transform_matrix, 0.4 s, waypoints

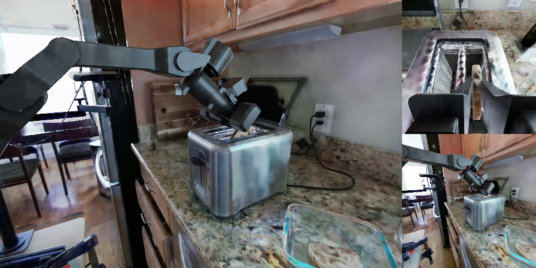R 603 26 212, 74 -3 -67, -3 -100 1, 9. Camera 263 -356 351, 47 83 -29, 87 -50 -2
matrix: 0.674 -0.033 0.738 0.603 -0.016 -0.999 -0.030 0.026 0.738 0.008 -0.675 0.212; gripper: 0.009

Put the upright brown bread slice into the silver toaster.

matrix: 0.686 -0.032 0.727 0.603 -0.018 -0.999 -0.028 0.026 0.728 0.006 -0.686 0.204; gripper: 0.008
